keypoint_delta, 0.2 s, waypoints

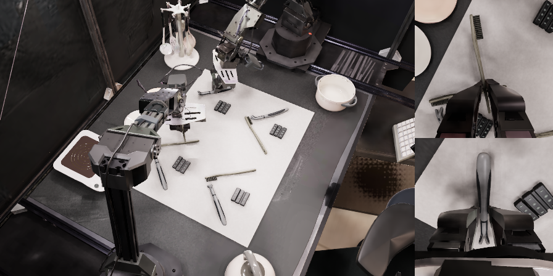R 29 969 849, -19 98 -5, 25 0 -97, 9. L -72 939 671, 8 97 23, 100 -9 0, 2. Camera 989, 0 83 56, 100 0 0

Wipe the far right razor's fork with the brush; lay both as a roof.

R500502501503500491498500509 L499499501496500499505499500
